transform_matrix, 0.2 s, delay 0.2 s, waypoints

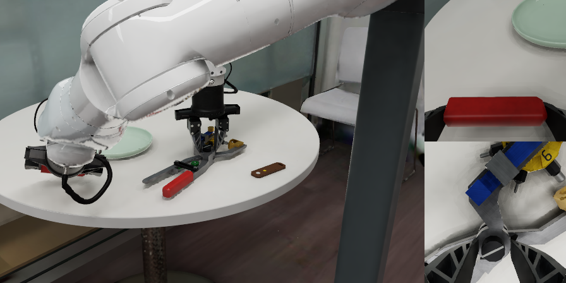R 388 -13 34, 0 0 -100, -64 -77 0, 36. L 565 254 35, 69 -37 -62, -62 -75 -24, 88. Camera -180 770 465, 53 -75 -39, -82 -58 0
right matrix: 0.766 -0.643 -0.002 0.388 -0.643 -0.766 0.000 -0.013 -0.001 0.001 -1.000 0.034; gripper: 0.036
left matrix: 0.378 -0.617 0.690 0.565 -0.554 -0.748 -0.366 0.254 0.742 -0.244 -0.625 0.035; gripper: 0.088

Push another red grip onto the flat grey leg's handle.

right matrix: 0.760 -0.650 0.001 0.387 -0.650 -0.760 0.002 -0.013 -0.001 -0.002 -1.000 0.033; gripper: 0.000
left matrix: 0.244 -0.756 0.607 0.559 -0.778 -0.526 -0.343 0.256 0.579 -0.389 -0.717 0.052; gripper: 0.047
